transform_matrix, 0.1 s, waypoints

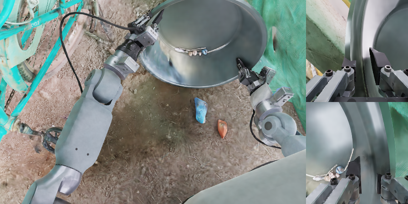R 443 -382 155, 93 -9 -36, -28 -80 -53, 15. L 617 -139 363, 61 -80 -1, -65 -49 -58, 18. Camera 120 68 1195, 26 -10 -96, -35 -94 0
right matrix: 0.238 -0.281 0.930 0.443 -0.595 -0.799 -0.089 -0.382 0.768 -0.532 -0.358 0.155; gripper: 0.015
left matrix: -0.459 -0.649 0.606 0.617 -0.357 -0.490 -0.795 -0.139 0.813 -0.582 -0.007 0.363; gripper: 0.018

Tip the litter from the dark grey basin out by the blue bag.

right matrix: 0.161 -0.228 0.960 0.455 -0.564 -0.820 -0.100 -0.386 0.810 -0.525 -0.261 0.158; gripper: 0.000
left matrix: -0.536 -0.595 0.599 0.607 -0.319 -0.514 -0.796 -0.135 0.781 -0.618 0.086 0.372; gripper: 0.000
